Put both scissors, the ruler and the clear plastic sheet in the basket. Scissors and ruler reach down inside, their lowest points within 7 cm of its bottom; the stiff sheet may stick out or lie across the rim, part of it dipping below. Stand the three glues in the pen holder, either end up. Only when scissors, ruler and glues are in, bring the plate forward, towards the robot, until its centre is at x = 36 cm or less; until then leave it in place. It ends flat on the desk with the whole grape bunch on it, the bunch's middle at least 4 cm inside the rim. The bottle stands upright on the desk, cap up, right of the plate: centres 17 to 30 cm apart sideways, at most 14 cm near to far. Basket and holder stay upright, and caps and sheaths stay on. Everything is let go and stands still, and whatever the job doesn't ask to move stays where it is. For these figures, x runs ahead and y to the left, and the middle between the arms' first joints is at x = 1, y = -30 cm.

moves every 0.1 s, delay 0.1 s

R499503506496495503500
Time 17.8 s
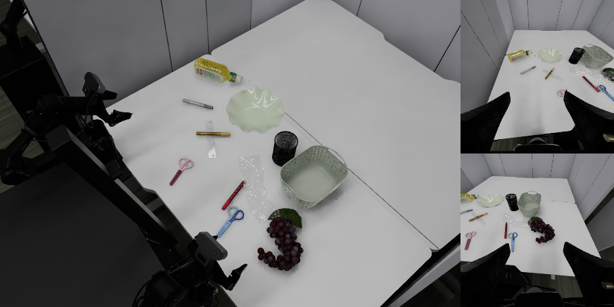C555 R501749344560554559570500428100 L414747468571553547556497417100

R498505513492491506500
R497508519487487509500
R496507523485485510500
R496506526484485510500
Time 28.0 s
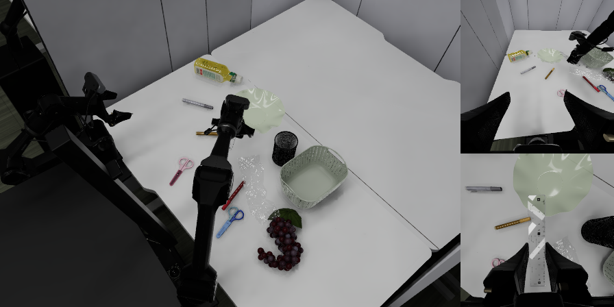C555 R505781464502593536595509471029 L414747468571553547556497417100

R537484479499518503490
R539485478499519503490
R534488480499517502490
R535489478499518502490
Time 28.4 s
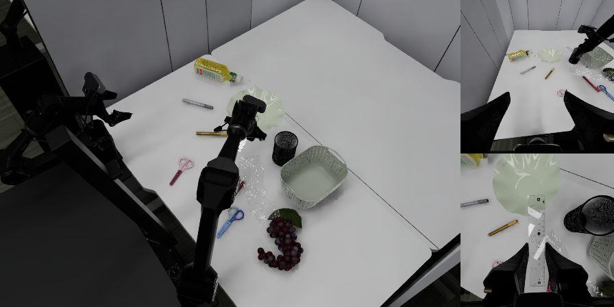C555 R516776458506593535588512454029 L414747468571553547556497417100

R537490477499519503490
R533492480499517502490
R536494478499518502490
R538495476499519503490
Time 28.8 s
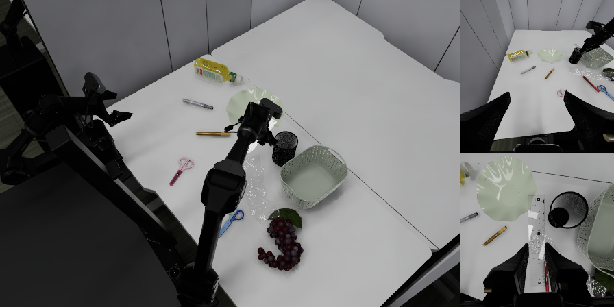C555 R525773454509594534579514440029 L414747468571553547556497417100

R532496479499517502490
R535498478499518502490
R537500477498519503490
R532501479498516503490
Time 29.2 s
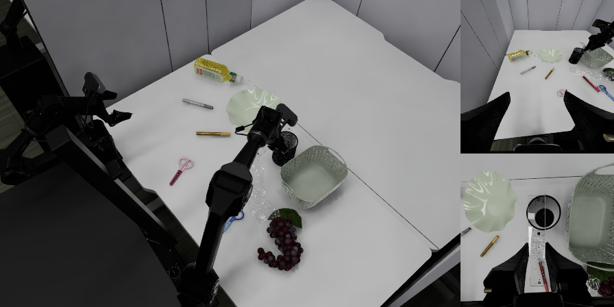C555 R536773447513594532565516425029 L414747468571553547556497417100

R535502478498517502490
R538504478499519502490
R534505481499517502490
R536507480499518502490
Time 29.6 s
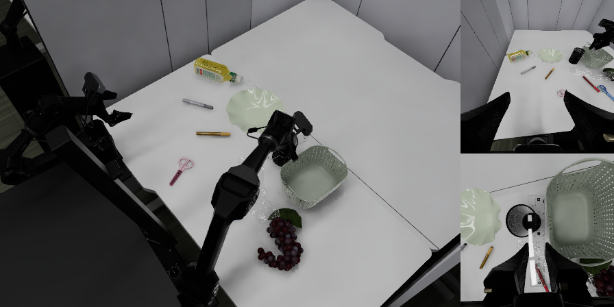C555 R546773441515595528549518415029 L414747468571553547556497417100

R538509479499519502490
R533508481499517502490
R533514480499517502490
R533520480498517502490
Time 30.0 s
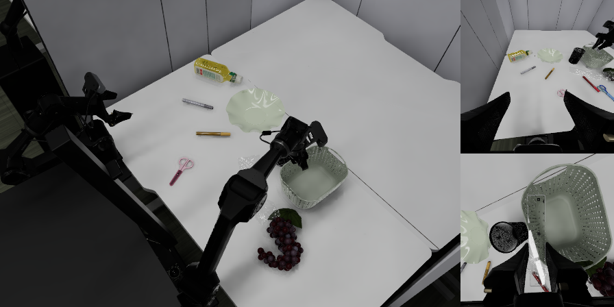C555 R556776435517595525532519407029 L414747468571553547556497417100

R533523481499516502490
R526531486499512501490
R520536491499508501490
R513538494499506500490
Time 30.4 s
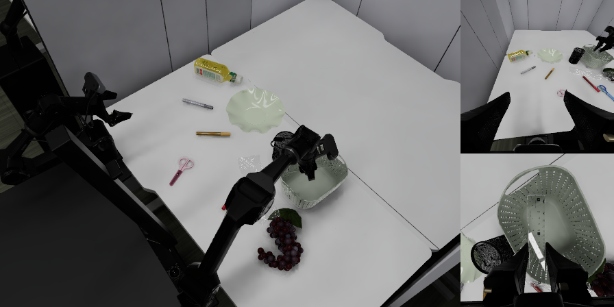C555 R564783430518596522518518403029 L414747468571553547556497417100

R509534495498504501490
R507529496499503500490
R506524496
R505521496
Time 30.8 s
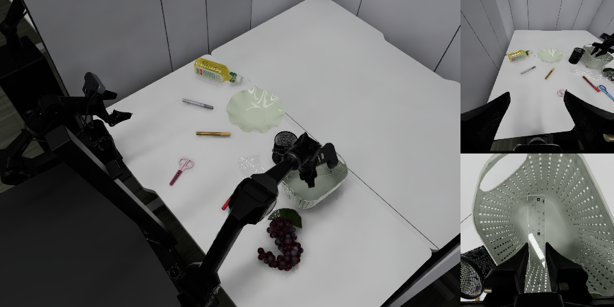C555 R566793430518596520515518403029 L414747468571553547556497417100

R505519496
R505517496
R504515496
R504514496
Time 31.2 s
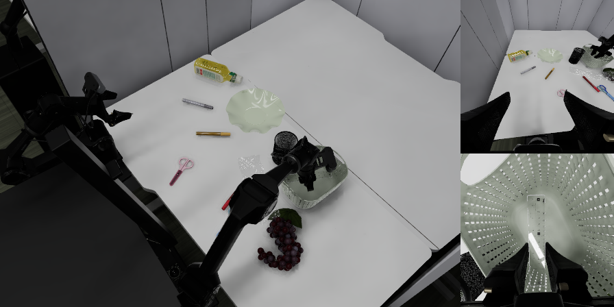C555 R566798430518596521515518403029 L414747468571553547556497417100

R504513496
R504513496498502500490
R504511495
R504508496
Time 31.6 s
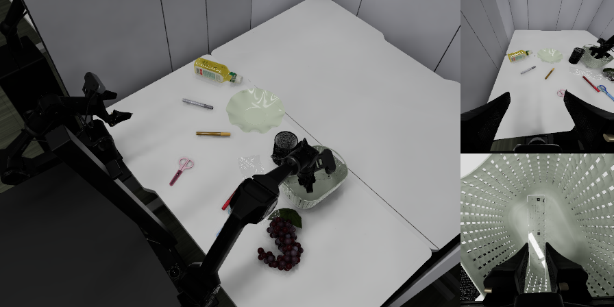C555 R566801430518596520515518403029 L414747468571553547556497417100

R504505496
R504503497499502500518
R505503497499502500518
R505503497500502499514
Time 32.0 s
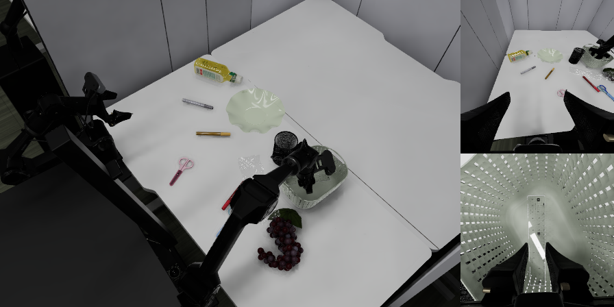C555 R566802429517596520515517403038 L414747468571553547556497417100

R504502497
R503501498
R501501498
hold
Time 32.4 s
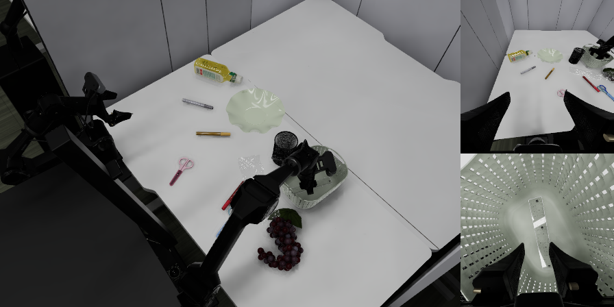C555 R567802429519596519513517402045 L414747468571553547556497418100

hold
hold
hold
hold
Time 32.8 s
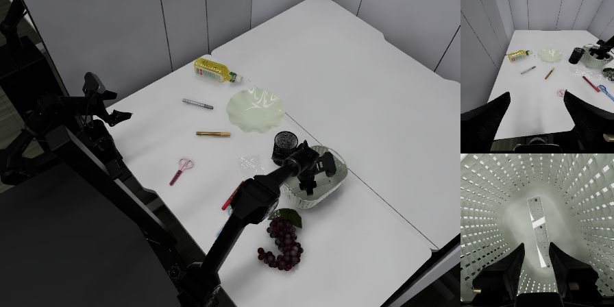C555 R567803429518596519513517402045 L414747468571553547556497418100

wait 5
R500480500
R500461501
R499442500502497497500
R498430500505495494500
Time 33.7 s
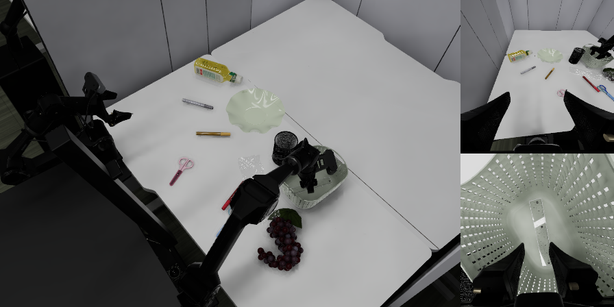C555 R567797429519596519513517402045 L414747468571553547556497418100

R487443494504492495500
R475460488501490497500
R466477484498490499500
R462486484497489500500
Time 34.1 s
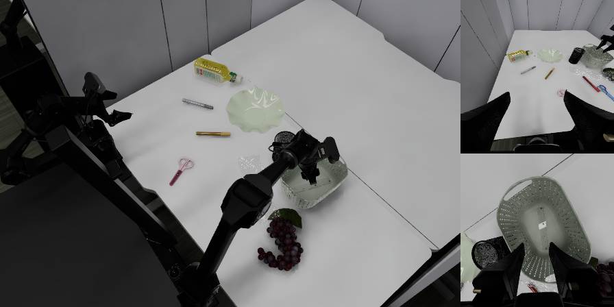C555 R564778425523594524520520404045 L414747468571553547556497418100

R459488486498488500500
R458489486498488500500
R470492492499491500500
R469495492499491500500
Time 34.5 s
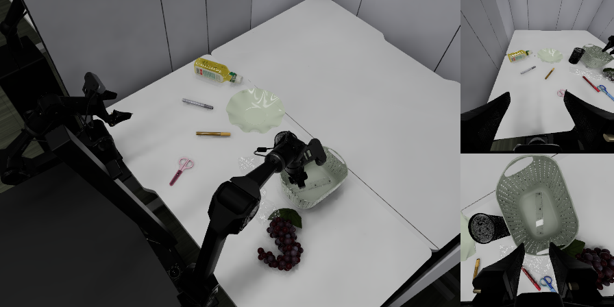C555 R552774419520595523530517406045 L414747468571553547556497418100

R465496489499490500500
R459497486499488500500
R469497491499491500500
R470502491499490500500
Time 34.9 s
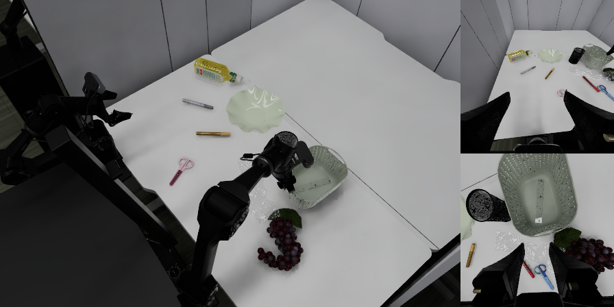C555 R541773414518596523538515409045 L414747468571553547556497418100

R466506489498489501500
R460509486497487501500
R470506491498490501500
R471510491497490501495
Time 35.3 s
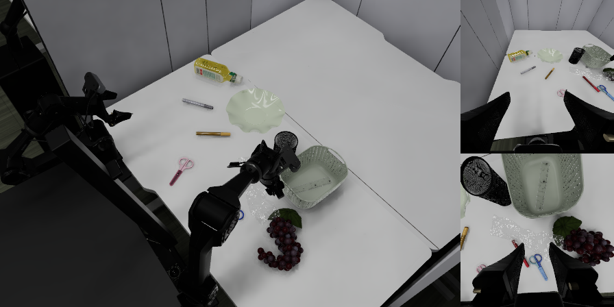C555 R532774409516596522546512412045 L414747468571553547556497418100

R469514490496489502495
R463519487495487502500
R472514491496489502500
R473515491496489502500
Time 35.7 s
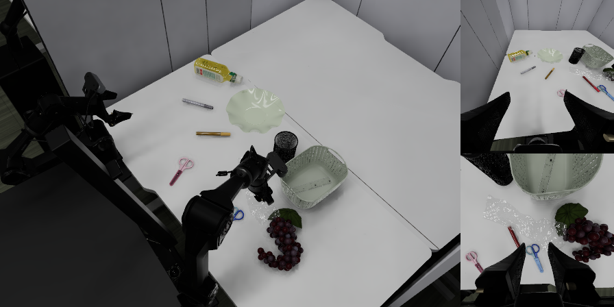C555 R522779404511598518556509418041 L414747468571553547556498418100

R471518490495488503500
R466523487494487503500
R473517491495490503500
R473517491495489502500
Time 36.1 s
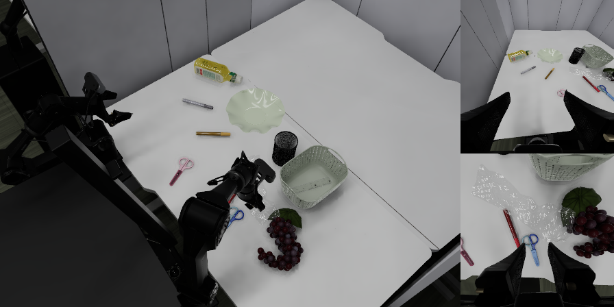C555 R513785399507599513565505424041 L414747468571553547556497418100

R472518490495488502500
R471520489494487503500
R476517491495490503500
R483517494495492503500
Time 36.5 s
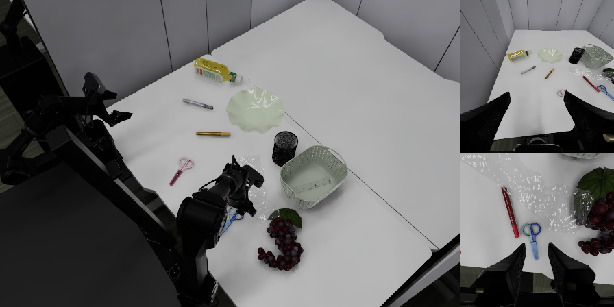C555 R506790395504600508573502432041 L414747468571553547556498418100

R487518496495494503500
R489519497495495503500
R490518497495495502500
R492516498495496502500
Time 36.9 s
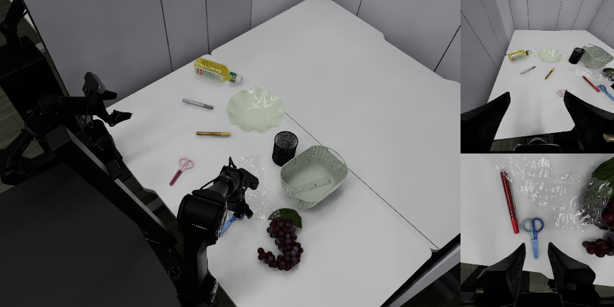C555 R503794394502600504577501436041 L414747468571553547556498418100

R492514498495496502500
R493513497496496502500
R493512498496496502500
R493512498497497502500
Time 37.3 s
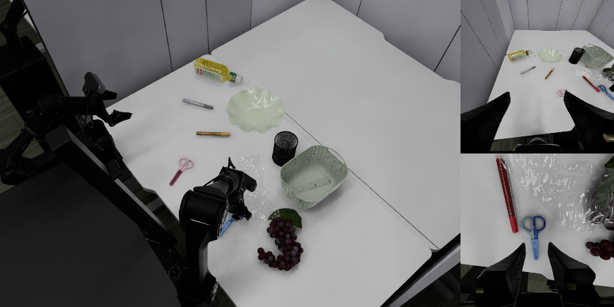C555 R501798394501600501578500438041 L414747468571553547556498418100

R494510498497497502500
R495507499498498502500
R495505499498498502500
R495505499
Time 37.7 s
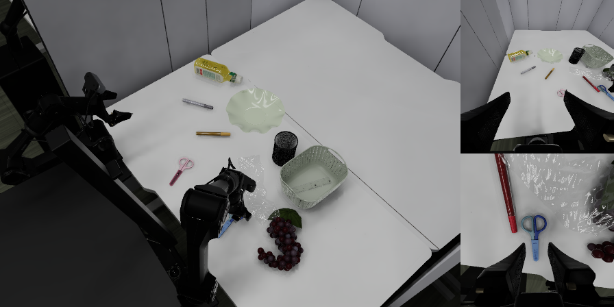C555 R501799393501600500580500439041 L414747468571553547556498418100

R495505499
R495505499
R496503499
R497502500
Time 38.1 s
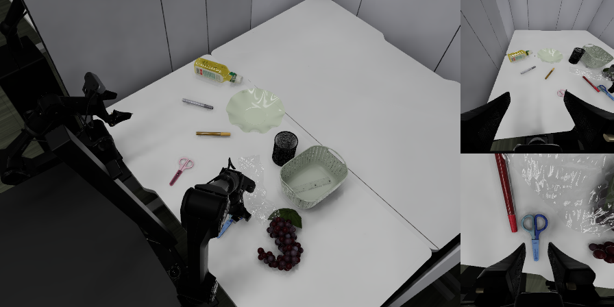C555 R500800393500600499580500440041 L414747468571553547556498418100

hold
hold
hold
hold
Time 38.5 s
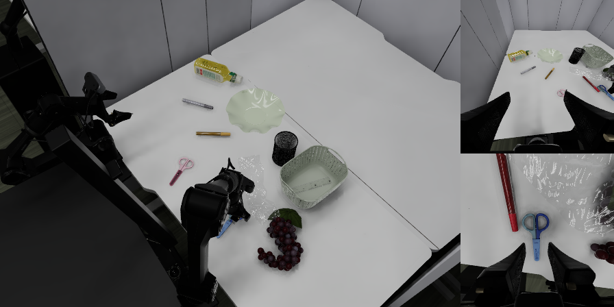C555 R500800393499600498580500440041 L414747468571553547556498418100

R500507500
R500512500
R500515501
R500512500
R500510499
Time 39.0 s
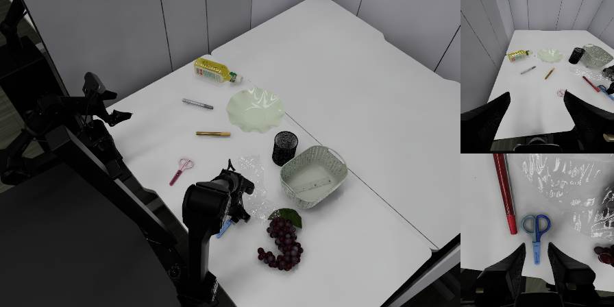C555 R500804394499600498580500440041 L414747468571553547556498418100

R500509499
R500510499
R499511499
R499510499500499500500
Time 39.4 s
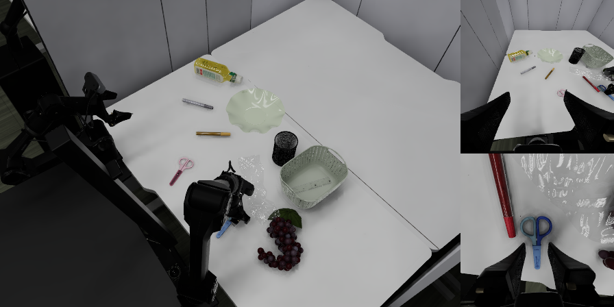C555 R500806394499600498580500441041 L414747468571553547556498418100

R499510499
R500507499
R500504498
R500502498
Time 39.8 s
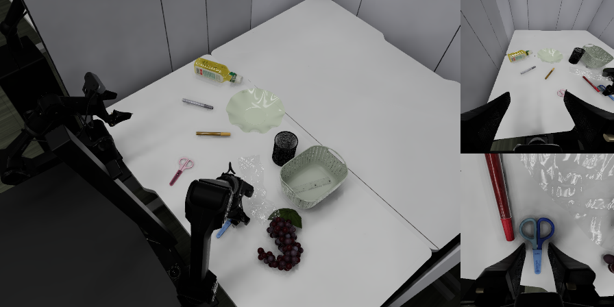C555 R500809394499600498581500441041 L414747468571553547556498418100

R500501498
hold
hold
R500501499500500500460
R500500499500500499460
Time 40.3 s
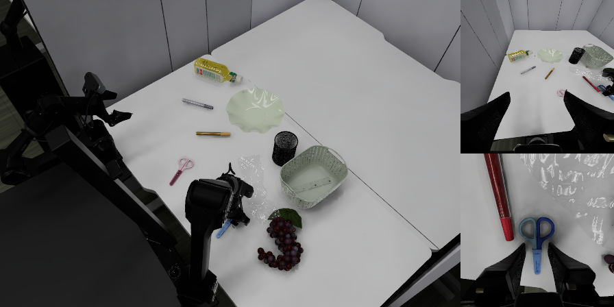C555 R500809393499600498581500441033 L414747468571553547556498418100

R500500500500500500475
R500500500500501500484
R500500500500500500484
R500500500500500500484
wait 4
R504483502501502499490
R509466504502505499490
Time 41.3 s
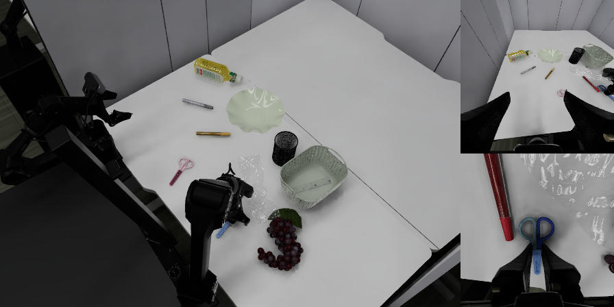C555 R500809393499600498581500441017 L414747468571553547556498418100

R524455514505511498490
R538451522508516497490
R548451527510520496490
R552452528510521496490
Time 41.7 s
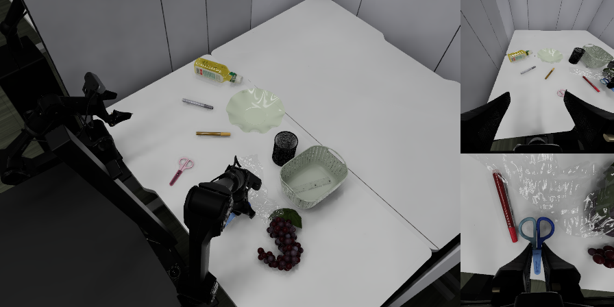C555 R507798398501600504574502432017 L414747468571553547556498418100

R553453528510520496490
R553454527510519495490
R548462523508516496490
R544471520506514497490
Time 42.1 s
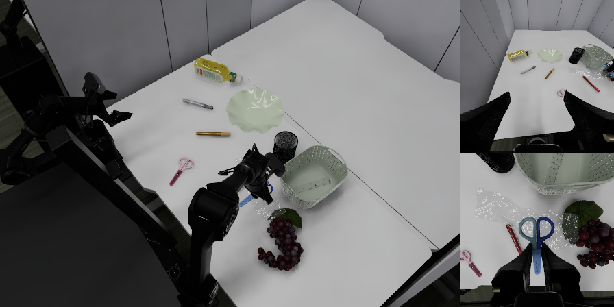C555 R523784408507599515557508418017 L414747468571553547556498418100

R541477518504513498490
R528484511502509499490
R529487512502508499490
R534488514502509498490
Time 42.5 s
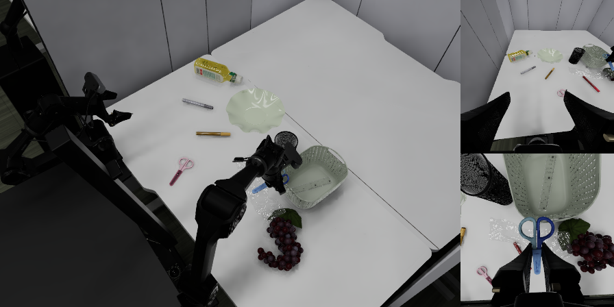C555 R534778414511598519546512412017 L414747468571553547556498418100

R541487518503511498490
R531489511502509498490
R531491511502508499490
R534494514502509499490
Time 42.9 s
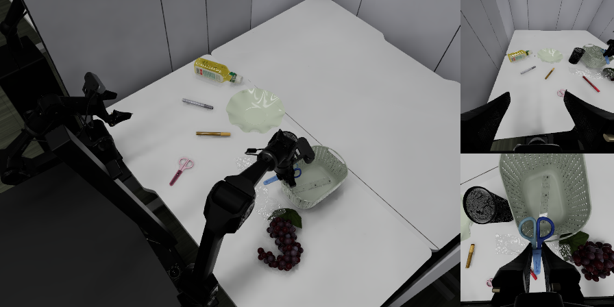C555 R543776419514597520538514409017 L414747468571553547556498418100

R541494518503510498490
R530495511502508499490
R531496511502507498490
R535497513503508498490
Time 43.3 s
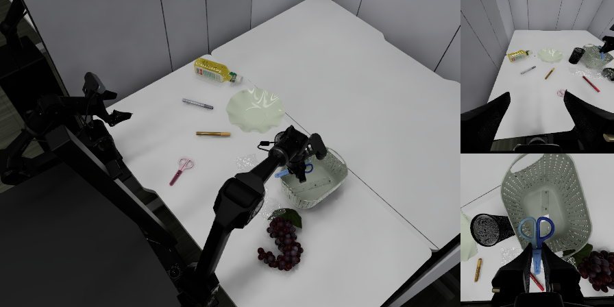C555 R554777425516596522530516406017 L414747468571553547556498418100

R541497517504509497490
R531497510503507498490
R529503509503507498490
R531510510503507497490
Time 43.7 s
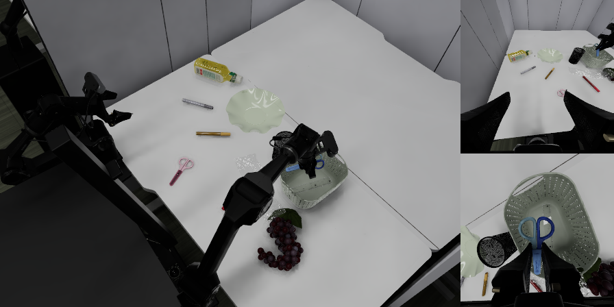C555 R564779431519595524523519405017 L414747468571553547556498418100

R535514513504508497490
R529523509503506498490
R521528504502505498490
R514528502501503498490
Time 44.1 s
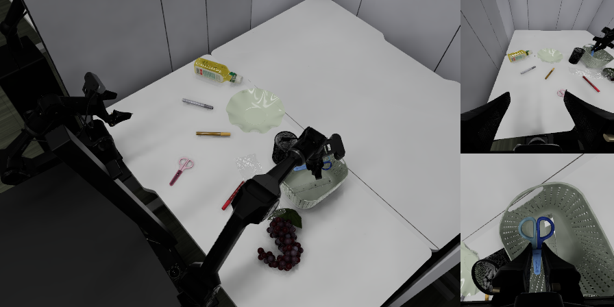C555 R572787435521595525516521404017 L414747468571553547556498418100

R511521502502502498490
R509517500
R508514499
R507511499
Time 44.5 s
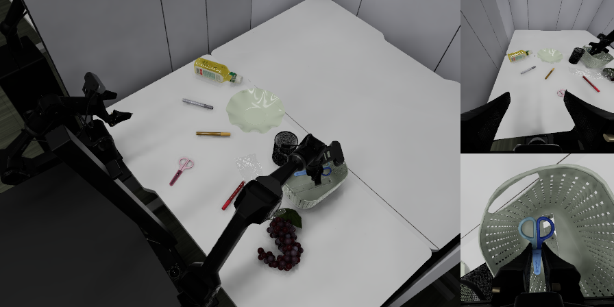C555 R573796435522594525515522404017 L414747468571553547556498418100

R507509499
R506507499
R506505499
R506505499
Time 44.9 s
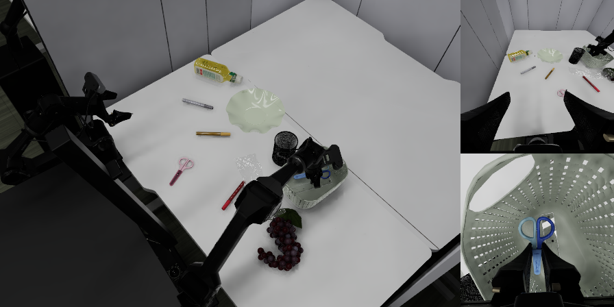C555 R573801435522594525515522404017 L414747468571553547556498418100

R506505499
R506505499
R506502499
R506499499
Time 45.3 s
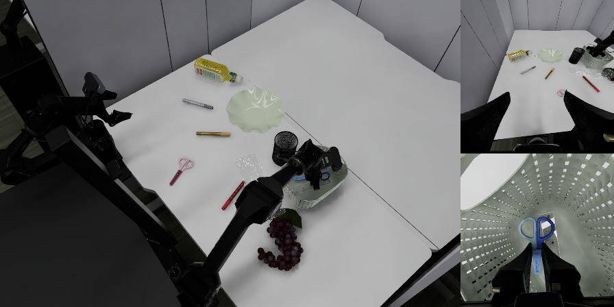C555 R573803435522594525515522404017 L414747468571553547556498418100

R506497499
R505498499500501499518
R505497499500501499518
R505497499500501499514
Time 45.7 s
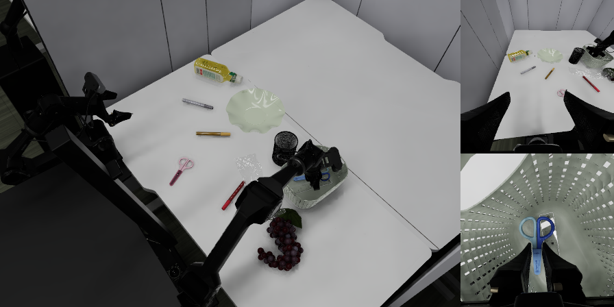C555 R574804435522594525515522404026 L414747468571553547556498418100

R505496499
R504496500
R502497500
hold
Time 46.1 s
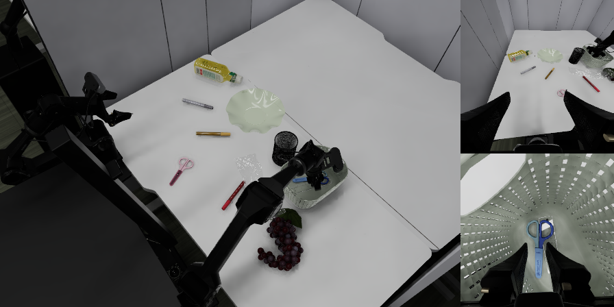C555 R575804435523594525514522404034 L414747468571553547556498418100

hold
R498501499
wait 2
R499481499
R499463499
R498442501503499498500
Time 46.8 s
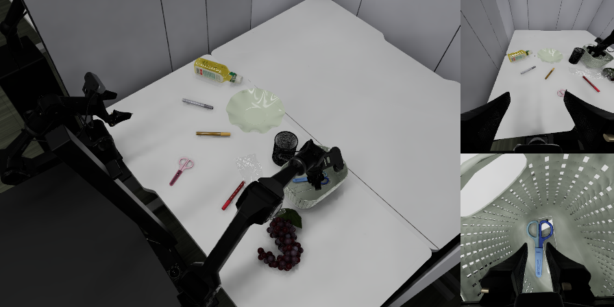C555 R575802435523594524514521403034 L414747468571553547556498418100

R498427502506499495500
R485439504504497496500
R471458505501494499500
R460475505499493502500
